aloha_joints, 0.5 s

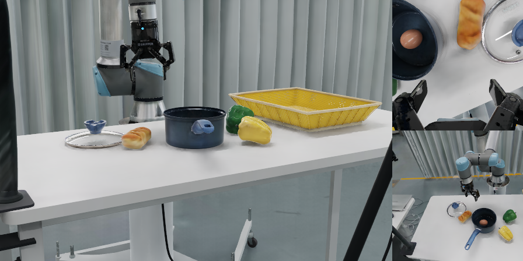R joints 111 -97 -97 -76 94 24, 539 79 165, -3 6 -100, -6 -100 -6, 88. Camera 1914 269 342, -97 -4 -23, -4 100 0
[1.931, -1.688, -1.694, -1.324, 1.638, 0.416, 0.99]

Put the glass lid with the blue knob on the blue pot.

[1.700, -1.810, -1.640, -1.258, 1.598, 0.049, 0.99]
